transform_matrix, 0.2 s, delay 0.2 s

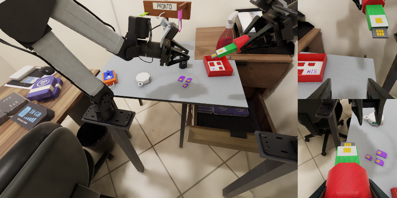R 207 -129 218, -20 81 -55, 98 22 -3, 40. L 224 39 169, 18 -96 -23, -98 -19 0, 39. Camera -241 4 438, 62 29 -73, 28 -95 -14
right matrix: -0.096 0.976 -0.198 0.207 0.543 0.218 0.811 -0.129 0.834 -0.029 -0.551 0.218; gripper: 0.040
left matrix: 0.042 -0.983 0.181 0.224 -0.230 -0.186 -0.955 0.039 0.972 -0.002 -0.233 0.169; gripper: 0.039

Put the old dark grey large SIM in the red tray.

right matrix: -0.096 0.976 -0.198 0.207 0.542 0.218 0.811 -0.129 0.835 -0.029 -0.550 0.218; gripper: 0.033
left matrix: 0.067 -0.973 0.219 0.188 -0.186 -0.228 -0.956 0.023 0.980 0.023 -0.197 0.197; gripper: 0.038
